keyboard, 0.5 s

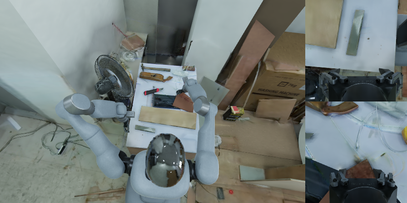R 293 1326 821, -8 94 32, 96 -1 28, 72. L -157 1243 454, 14 99 0, 0 0 -100, 101. Camera 1343, 2 88 48, 100 -2 0

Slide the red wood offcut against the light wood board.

R> a3 f1 s11 k1 q2 x1
